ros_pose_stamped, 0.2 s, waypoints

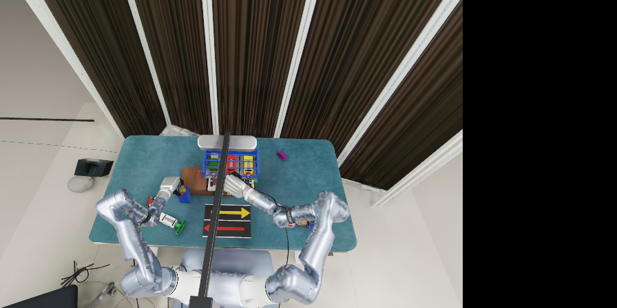R 449 -37 254, 48 -12 -87, 24 97 0, 36, tips -22 95 111, -39 125 133, -34 77 77, -48 82 64, -65 80 58. L 453 249 108, 1 -47 -88, 100 1 0, 19, tips -6 101 112, 12 115 145, 13 82 72, 32 78 72, 49 80 66. Camera -93 -35 1273, 56 3 -82, 5 -100 0
right_pose: {position: {x: 0.4488, y: -0.0371, z: 0.2537}, orientation: {x: 0.116, y: 0.960, z: -0.030, w: 0.255}}
right_gripper: {position: 0.0363}
right_thumb: {thumb_x: -0.0223, thumb_y: 0.0949, thumb_z: 0.1106}
right_index: {index_x: -0.0392, index_y: 0.1247, index_z: 0.1332}
right_middle: {middle_x: -0.0343, middle_y: 0.0775, middle_z: 0.0770}
right_ring: {ring_x: -0.0476, ring_y: 0.0816, ring_z: 0.0645}
right_little: {little_x: -0.0652, little_y: 0.0803, little_z: 0.0581}
left_pose: {position: {x: 0.4532, y: 0.2488, z: 0.1076}, orientation: {x: 0.681, y: 0.690, z: -0.170, w: 0.174}}
left_gripper: {position: 0.0193}
left_thumb: {thumb_x: -0.0058, thumb_y: 0.1009, thumb_z: 0.1122}
left_index: {index_x: 0.0121, index_y: 0.1152, index_z: 0.1449}
left_middle: {middle_x: 0.0131, middle_y: 0.0817, middle_z: 0.0715}
left_ring: {ring_x: 0.0324, ring_y: 0.0785, ring_z: 0.0722}
left_little: {little_x: 0.0493, little_y: 0.0801, little_z: 0.0656}

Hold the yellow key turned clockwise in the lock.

right_pose: {position: {x: 0.4489, y: -0.0371, z: 0.2540}, orientation: {x: 0.116, y: 0.960, z: -0.030, w: 0.255}}
right_gripper: {position: 0.0359}
left_pose: {position: {x: 0.4555, y: 0.2487, z: 0.1099}, orientation: {x: 0.689, y: 0.704, z: -0.119, w: 0.122}}
left_gripper: {position: 0.0266}
left_thumb: {thumb_x: -0.0059, thumb_y: 0.1013, thumb_z: 0.1116}
left_index: {index_x: 0.0121, index_y: 0.1145, index_z: 0.1446}
